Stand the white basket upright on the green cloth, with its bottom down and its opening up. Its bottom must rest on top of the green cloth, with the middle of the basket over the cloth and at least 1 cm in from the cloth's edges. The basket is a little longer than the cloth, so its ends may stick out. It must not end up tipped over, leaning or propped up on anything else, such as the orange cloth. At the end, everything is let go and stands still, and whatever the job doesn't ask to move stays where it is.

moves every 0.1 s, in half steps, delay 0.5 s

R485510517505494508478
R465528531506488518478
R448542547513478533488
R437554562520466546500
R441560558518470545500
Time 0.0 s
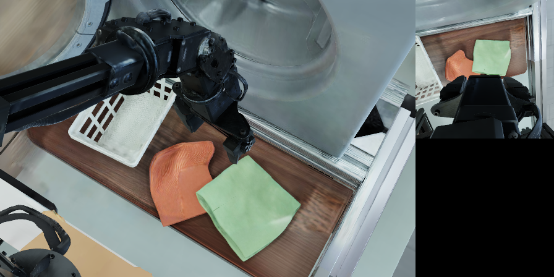C566 R505637310517598492429517568056

R446564549514476539500
R459558532506484524500
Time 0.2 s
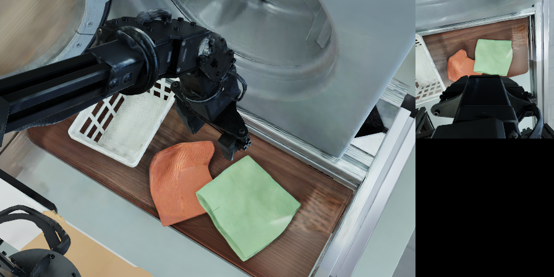C566 R503638311512599495427513567036

R471552517499494510500
R478532506499496506500
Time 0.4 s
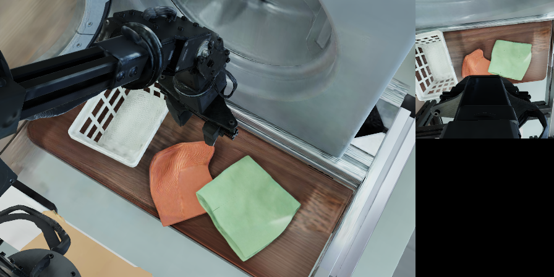C566 R498641317500600502420499560035

R486516499
R490508499
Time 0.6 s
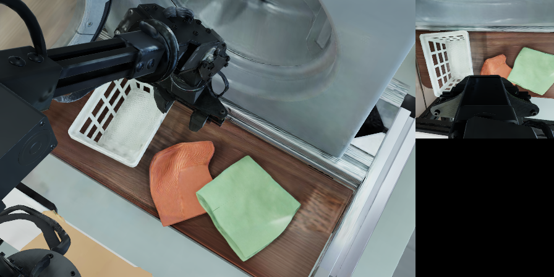C566 R491648324481598510415478548035

R492508499
R492508499
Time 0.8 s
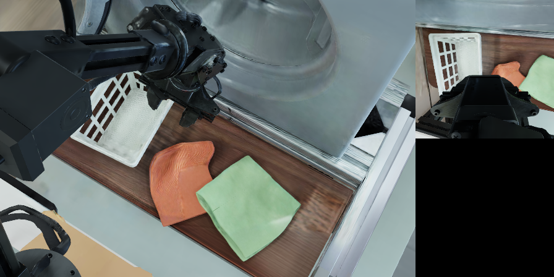C566 R489652326478597511415475547035

R492508499
R494506499
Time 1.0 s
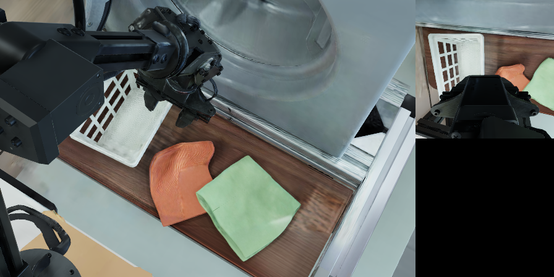C566 R489653327477597511415475546035

R496504498
hold
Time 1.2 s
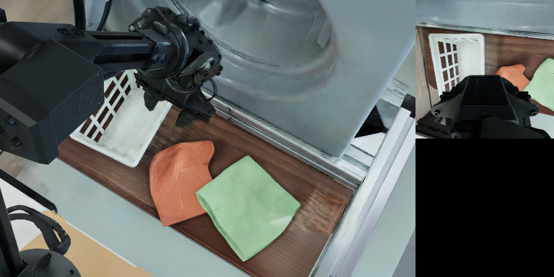C566 R489653327477597511415475546035

hold
hold
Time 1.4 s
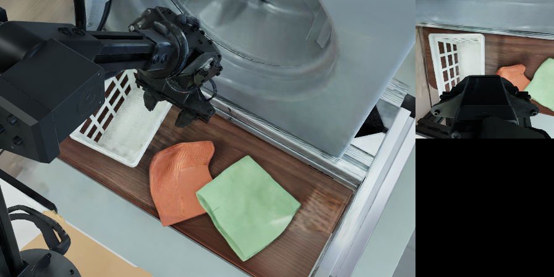C566 R488653327477597511415474546035

R494518503
R491536509
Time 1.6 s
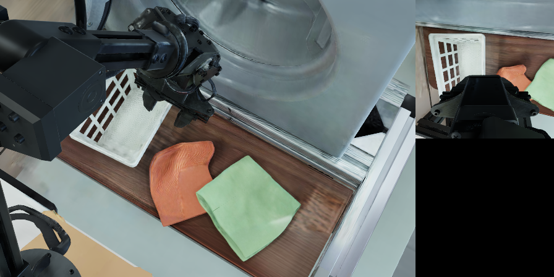C566 R488654327476597510415474546035

R491540507
R490538503498500500500
R492530503
R492524503
R496514500498500500466
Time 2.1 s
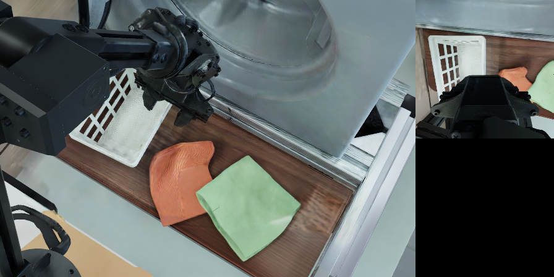C566 R487657328477597511415474546035

R498504498498500500466
R500500500500500500481
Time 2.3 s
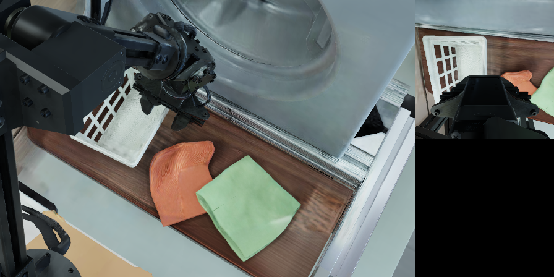C566 R487661329477597511415474546035

R500500500500500500495
R500498500500500500495
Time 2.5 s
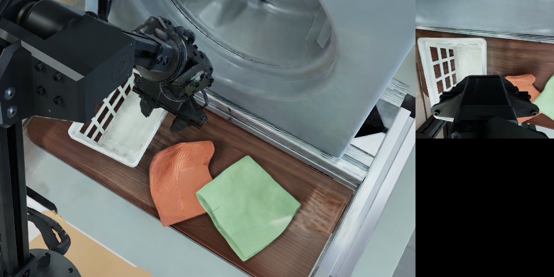C566 R486663329477597511415474546035

R502498500500500500495
R500500502
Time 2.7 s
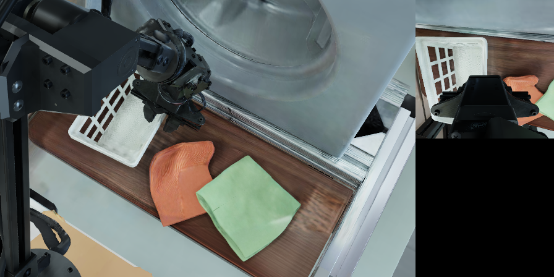C566 R485664329476597510415474546006

hold
hold
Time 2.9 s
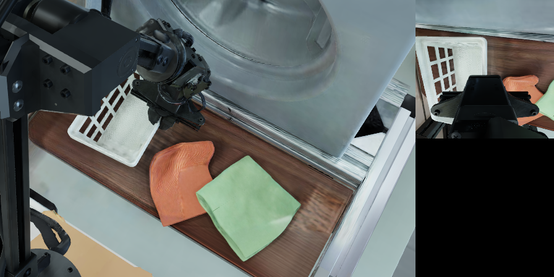C566 R485664329476597510415474546006

hold
R502482498
R502464496
R511444493
R521428490
R525434488
R531446485
R521470490
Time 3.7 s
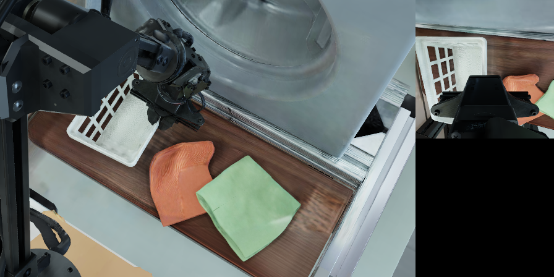C566 R485662329475596509415474546006

R514486497
R508494499
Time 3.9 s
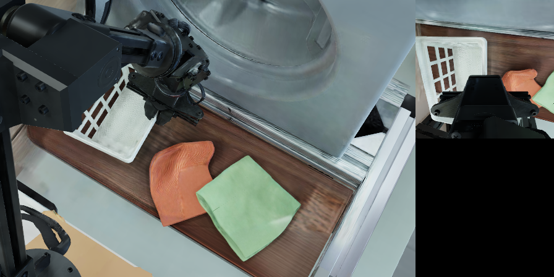C566 R485657328475596508414474545006

R506494501
R506494501
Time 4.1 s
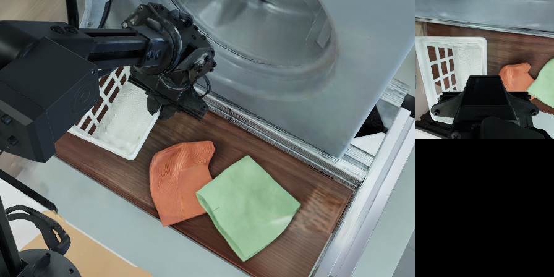C566 R487652326475596509414474544006

R508494501
R506496499
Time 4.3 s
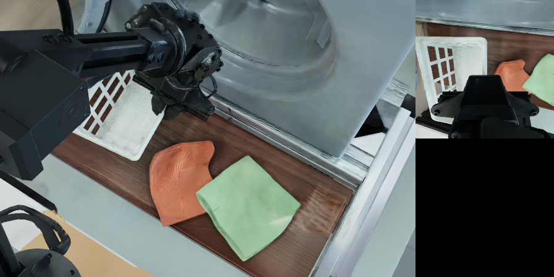C566 R488650325475596509415474545006

hold
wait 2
R522498482500502500495
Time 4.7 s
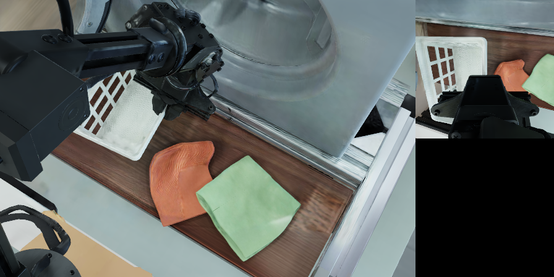C566 R488649325475596509415474545006

R543496464
R569496446500506500495
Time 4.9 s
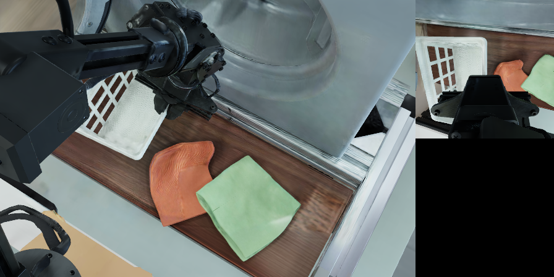C566 R489649325476596510415474545006

R584498434500510500495
R590502432500514500495
R584508432500514500495
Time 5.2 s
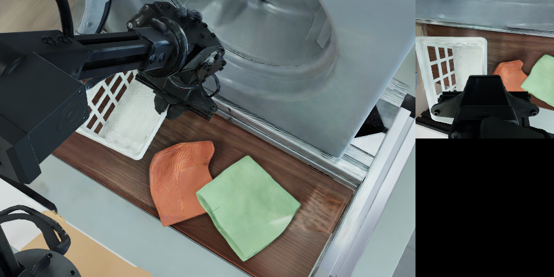C566 R489649325476596510415474545006

R575516437500510502495
R567520442498508502495
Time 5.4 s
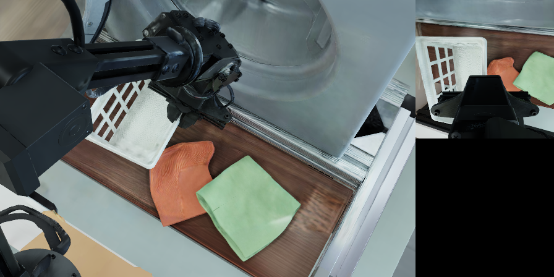C566 R496648320475596510415474546006

R558528451498508502495
R546534458
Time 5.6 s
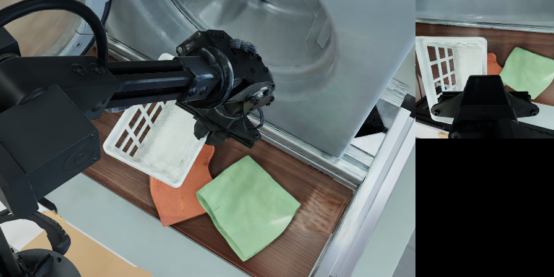C566 R503647315477597511416474548006

R531542469
R522546478
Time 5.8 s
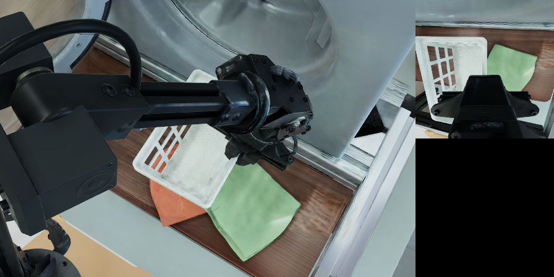C566 R512648309478597513417475550006

R511546489
R504542496
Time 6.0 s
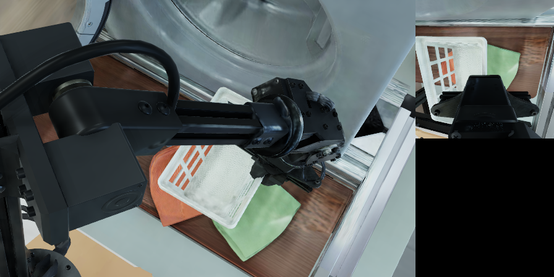C566 R520650303479597513419475553006

R500532500
R498524500
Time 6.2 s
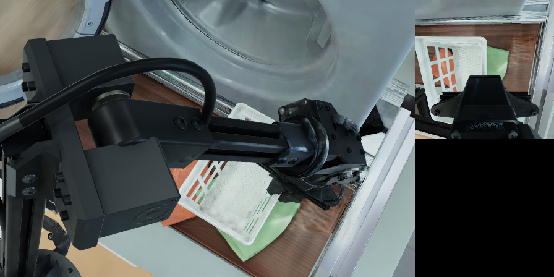C566 R523653299477597513420474554007

R500514500
R498508500
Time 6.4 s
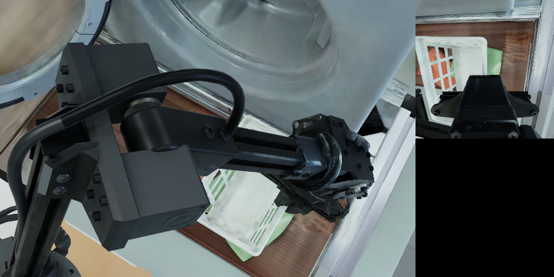C566 R525657298477597512420474554007

R498506502
R500506502
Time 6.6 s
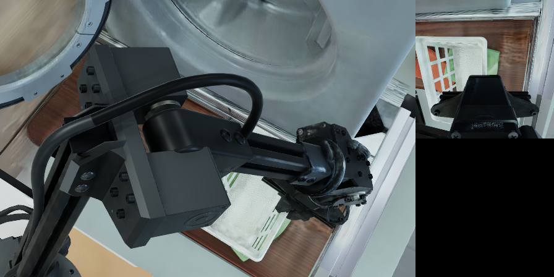C566 R525660297477597512419475553007

R500506502
R498504502
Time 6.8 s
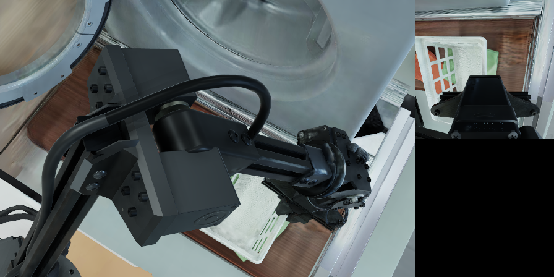C566 R525661297477597511419475553007

hold
hold
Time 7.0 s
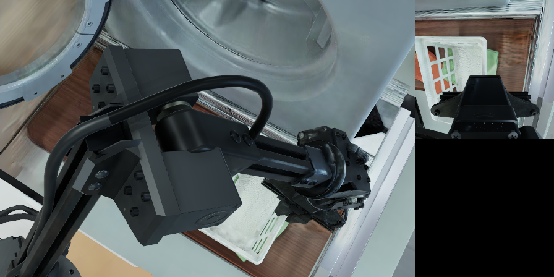C566 R525661297477597511419475553007

hold
hold
hold
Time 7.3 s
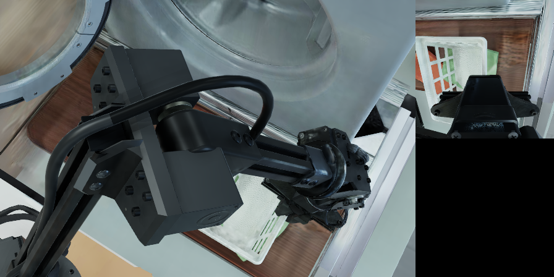C566 R525662297477597511419475553007

hold
R500500500500500500540
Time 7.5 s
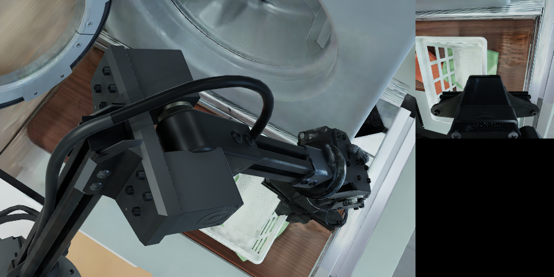C566 R525662297477597512419475553007

R500500500500500500540
R500500500500500500540
R500500500500500500521
R502486498500500500507
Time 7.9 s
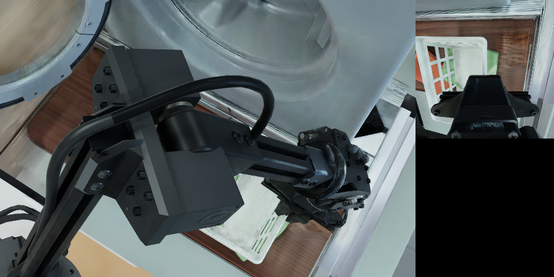C566 R525662297477597512419474553007

R504474498
R508454495
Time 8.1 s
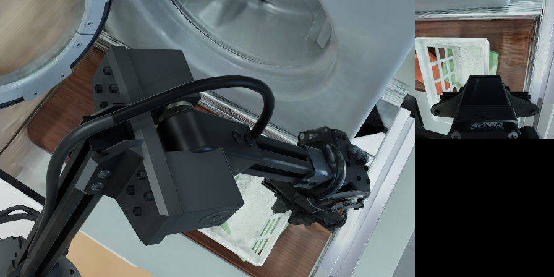C566 R525662297477597512419474553026

R512436495
R512430495
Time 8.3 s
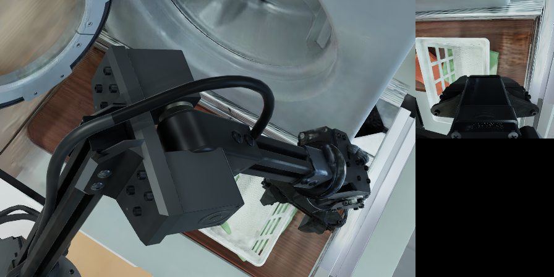C566 R525662297477597512419474553052

R510430495
R506456495
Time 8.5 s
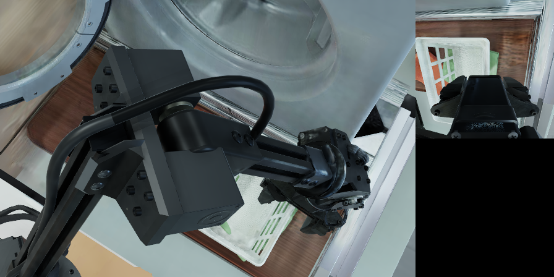C566 R525661297476596512419474553056

R506482495
R502494496
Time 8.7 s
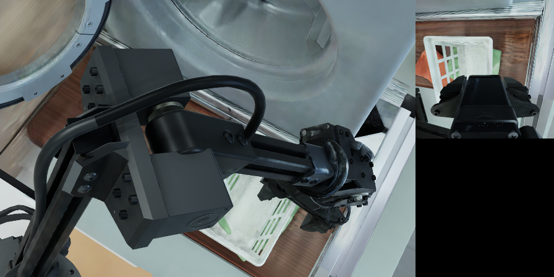C566 R525655297475596513420472553056

R500496496
R499496494
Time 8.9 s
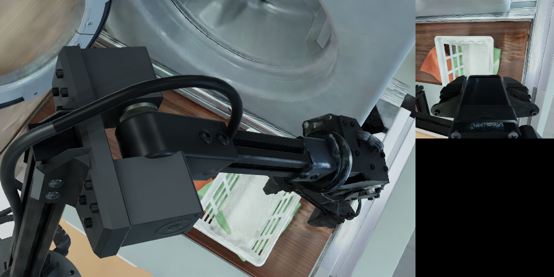C566 R526649297475596513420472553056

R502496496
hold
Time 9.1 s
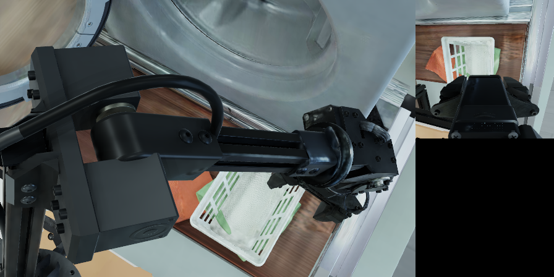C566 R526647297477596513419473553056

hold
hold
hold
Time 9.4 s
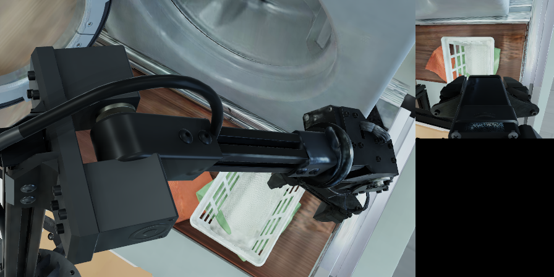C566 R526647297477596513419473553056

hold
hold
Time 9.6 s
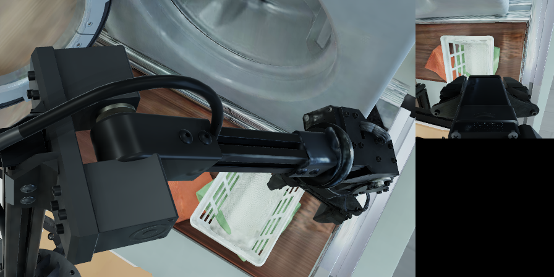C566 R526647297477596513419474553056

hold
hold
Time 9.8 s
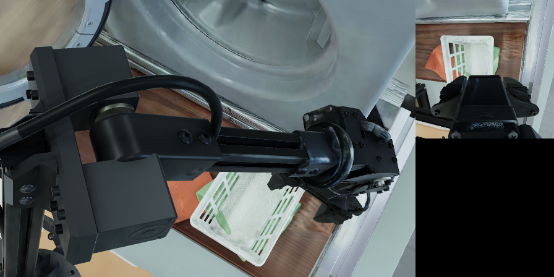C566 R526647297477596512419474553056

hold
hold
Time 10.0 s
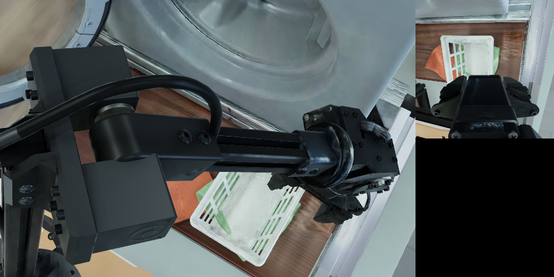C566 R526647297477596512419474553056

hold
hold
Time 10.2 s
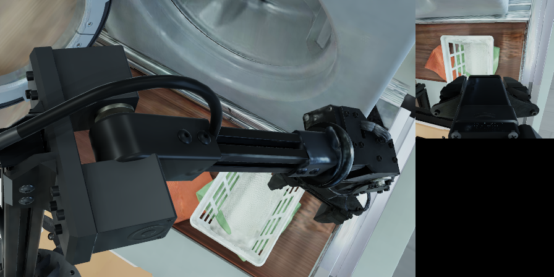C566 R526647297477596512419474553056

hold
hold
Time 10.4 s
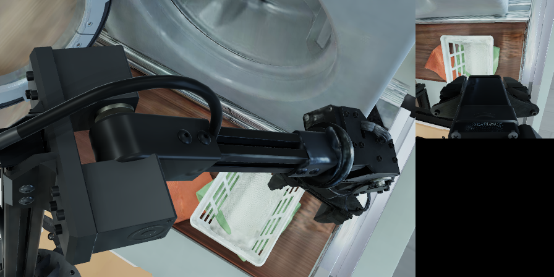C566 R526647297477596512419474553056

hold
hold
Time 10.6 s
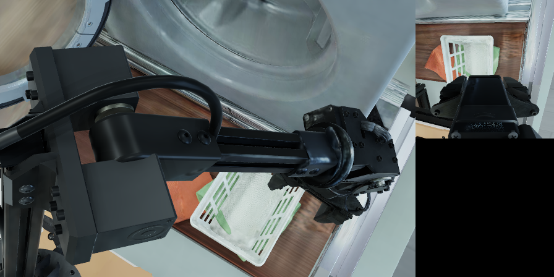C566 R526647297477596512419474553056

done
